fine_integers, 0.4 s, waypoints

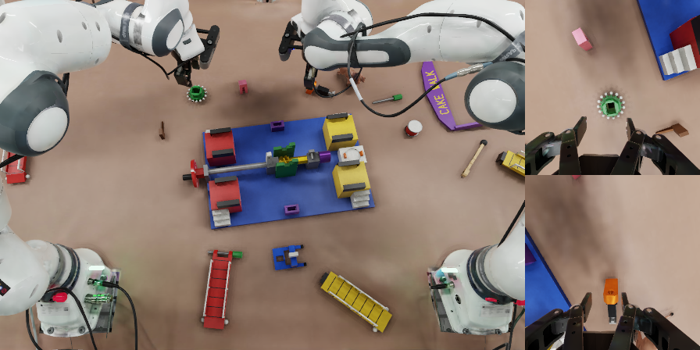R 588 -129 69, -4 -5 -100, 96 -26 -3, 46. L 574 241 108, 0 0 -100, -97 24 0, 60. Camera -94 15 1027, 35 1 -94, 1 -100 -1
58783,-12932,6939,24846,18979,-1013,4605,57406,24057,10824,-19269,24728,9,5984

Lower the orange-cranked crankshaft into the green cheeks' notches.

59284,-12869,4623,24638,18837,-646,4593,57415,24055,10815,-19272,24734,3,5987
